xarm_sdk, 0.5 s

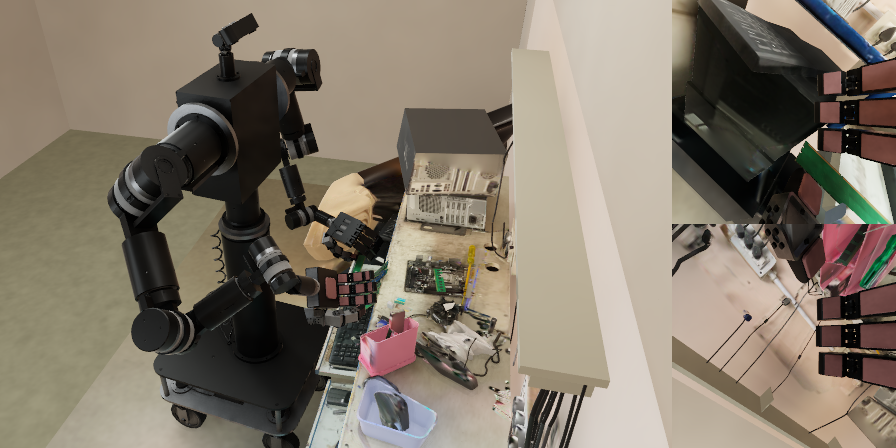R 536 -298 224, 63 -4 -77, 22 97 12, 43, tips -24 93 159, -32 134 162, -35 156 139, -33 175 112. L 341 304 -101, 31 -68 -66, -95 -19 -25, 44, tips -22 -99 157, -28 -144 159, -36 -163 134, -35 -182 107. Camera 864 -1477 1323, -28 78 -56, 94 34 0
right.set_servo_cartesian([535.6, -297.6, 223.8, 170.9, 38.4, 161.7])
right.set_gripper_position(309)
right.move_thumb(-23.6, 92.7, 159.5)
right.move_index(-31.6, 134.2, 162.1)
right.move_middle(-35.4, 156.1, 138.8)
right.move_ring(-33.3, 174.9, 112.1)
left.set_servo_cartesian([340.7, 304.1, -101.3, -159.6, -44.8, -93.2])
left.set_gripper_position(308)
left.move_thumb(-22.5, -98.5, 156.6)
left.move_index(-28.4, -143.8, 159.2)
left.move_middle(-35.9, -163.0, 133.8)
left.move_ring(-34.9, -181.9, 107.2)

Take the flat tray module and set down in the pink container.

right.set_servo_cartesian([535.5, -297.5, 223.8, 170.9, 38.4, 161.7])
right.set_gripper_position(303)
right.move_thumb(-23.1, 93.0, 159.0)
right.move_middle(-35.1, 156.8, 139.3)
right.move_ring(-32.9, 175.6, 112.7)
left.set_servo_cartesian([341.2, 303.6, -103.9, -159.6, -44.9, -93.1])
left.set_gripper_position(251)
left.move_index(-30.6, -137.1, 153.8)
left.move_middle(-38.8, -153.9, 127.1)
left.move_ring(-37.6, -172.7, 100.8)
